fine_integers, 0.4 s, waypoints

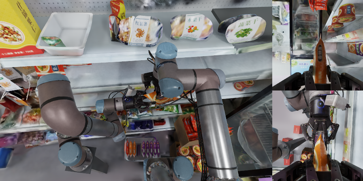R 323 -130 1365, 1 -4 -100, 97 24 0, 38. L 320 -117 1300, 24 -97 5, 97 24 0, 38. Camera -89 -44 2042, 52 4 -85, 11 -99 3
32343,-13032,136468,19122,24500,-411,3768,32041,-11656,129998,9928,12770,-10471,3807

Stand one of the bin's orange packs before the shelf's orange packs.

33077,-15436,135776,18656,24126,-982,0,31227,-9024,129911,9964,12726,-10504,8604
